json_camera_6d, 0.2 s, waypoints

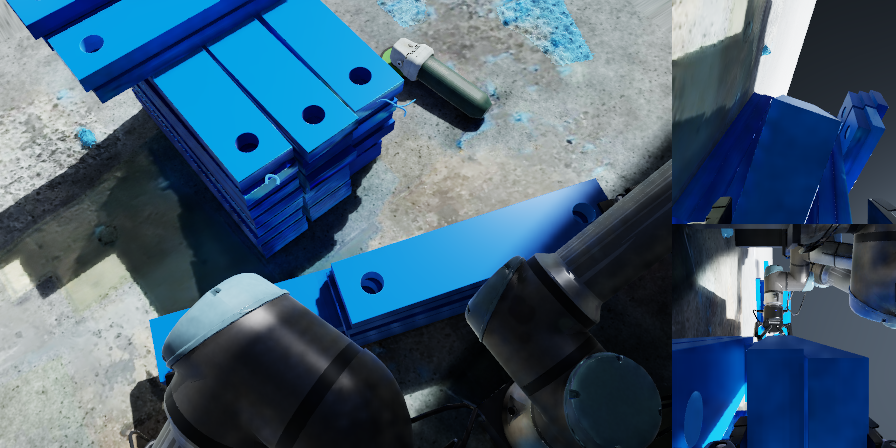R 473 -12 1017, -95 27 -17, 4 -43 -90, 69. L -243 214 948, -22 -88 41, -29 -35 -89, 88. Camera 1100, 0 -42 -91
{"right": {"position": [0.473, -0.012, 1.017], "rotation": [0.316, 0.862, -0.396, 0.037, -0.428, -0.903], "gripper": 0.069}, "left": {"position": [-0.243, 0.214, 0.948], "rotation": [-0.931, 0.315, 0.183, -0.292, -0.347, -0.891], "gripper": 0.088}}

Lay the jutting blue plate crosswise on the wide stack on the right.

{"right": {"position": [0.460, -0.010, 1.014], "rotation": [0.317, 0.862, -0.396, 0.036, -0.428, -0.903], "gripper": 0.028}, "left": {"position": [-0.254, 0.215, 0.948], "rotation": [-0.932, 0.313, 0.183, -0.292, -0.347, -0.891], "gripper": 0.088}}
